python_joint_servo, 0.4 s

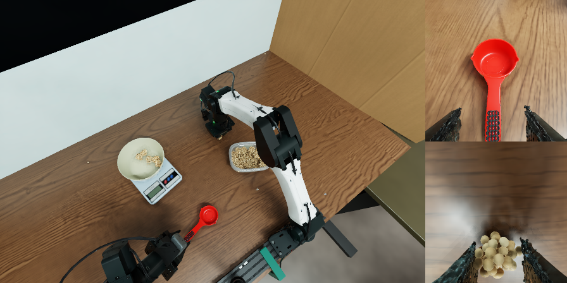R joints 2 139 111 -63 0 0, 460 -244 24, -1 0 -100, 0 -100 0, 30. L joints -12 63 24 -23 50 53, 188 82 115, 16 -80 -58, -98 -20 2, 37. Camera 138 9 771, 37 -25 -89, -55 -83 1
right.servo_j([0.037, 2.422, 1.939, -1.105, 0.003, 0.005])
right.gripper.move(0.030)
left.servo_j([-0.206, 1.099, 0.423, -0.395, 0.867, 0.933])
left.gripper.move(0.037)

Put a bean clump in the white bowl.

right.servo_j([0.037, 2.424, 1.930, -1.100, 0.003, 0.002])
right.gripper.move(0.028)
left.servo_j([-0.206, 1.099, 0.423, -0.390, 0.873, 0.933])
left.gripper.move(0.038)
